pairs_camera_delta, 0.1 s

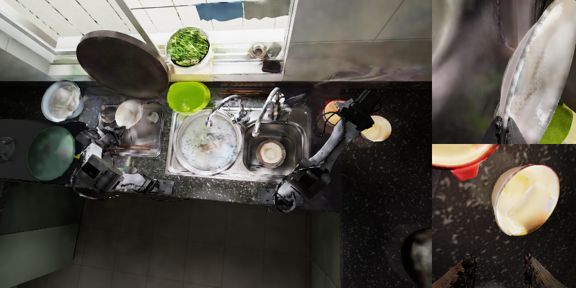R 566 -69 939, 62 9 78, 72 -46 -52, 35. L -472 -82 1215, 41 -61 69, 1 -75 -66, 5. Camera 1155, -17 -21 -96

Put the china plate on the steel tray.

R: position x=+39 y=+4 z=+47 rotation rx=+3.7 ry=-9.1 rz=+9.5 grip=+1 | L: position x=-17 y=+0 z=+2 rotation rx=+0.1 ry=-3.2 rz=-1.4 grip=-5
